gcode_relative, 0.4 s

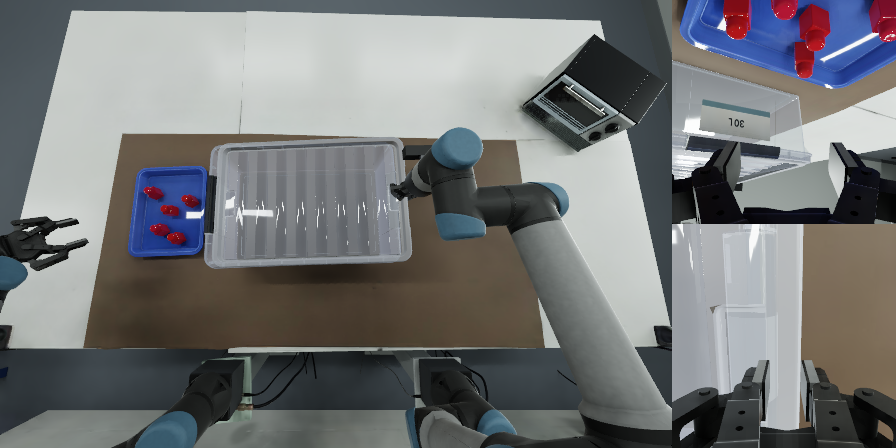R 633 -214 206, 0 1 -100, 3 -100 -1, 19. L 516 686 238, 46 -69 -57, 83 56 -1, 55. Camera 434 7 863, 17 -2 -99, 0 -100 2

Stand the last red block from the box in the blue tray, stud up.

T1 G91 G1 X0.1 Y0.1 Z-3.0 A0.0 B0.0 C0.0 S51.5
T2 G91 G1 X0.0 Y0.0 Z0.0 A0.0 B0.0 C0.0 S54.9
